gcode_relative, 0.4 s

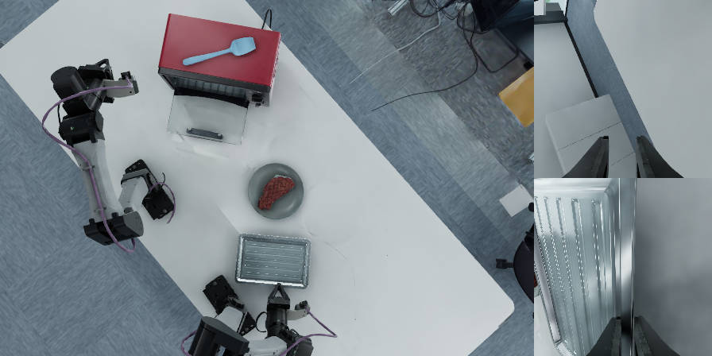R 159 -269 54, 44 54 -72, -47 -54 -70, 7. L 149 510 308, 50 64 -58, -38 -44 -81, 15. Camera 286 -36 1358, 3 6 -100, 81 -58 0

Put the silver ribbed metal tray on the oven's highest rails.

T1 G91 G1 X0.1 Y-0.2 Z-0.3 A0.0 B0.0 C0.0 S0.0
T2 G91 G1 X0.0 Y0.0 Z0.0 A0.0 B0.0 C0.0 S15.1
